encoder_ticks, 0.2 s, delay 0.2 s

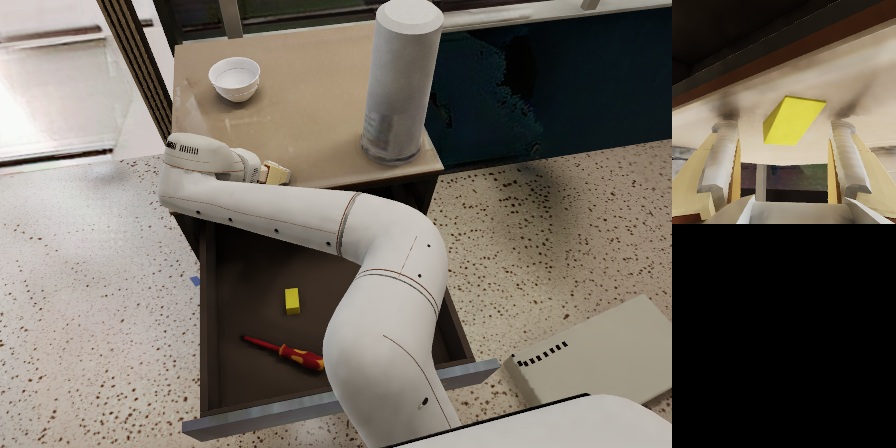R joints 36 30 18 65 -56 86 -85, 765 59 13, 58 -41 -71, 58 81 1, 79. Camera 152 48 669, 56 -13 -82, -23 -97 0
2459,2394,2255,2789,1410,3024,1080,79

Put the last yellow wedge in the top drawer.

2463,2396,2250,2787,1410,3028,1081,23
